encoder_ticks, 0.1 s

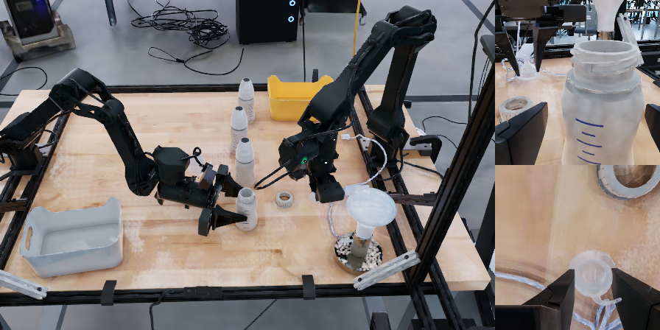R joints 36 89 46 -47 -1 24, -134 -268 38, 0 -2 -100, 98 22 0, 23. L joints -20 141 66 69 -7 0, -191 -97 59, -24 -97 -11, -97 24 1, 63. Camera -873 -73 813, 74 -3 -68, -3 -100 1
2457,3066,2574,1512,2041,2326,23,1821,3656,2804,2830,1973,2048,63

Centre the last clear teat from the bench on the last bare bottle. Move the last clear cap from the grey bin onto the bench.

2457,3066,2574,1512,2041,2326,15,1821,3657,2804,2832,1973,2048,58
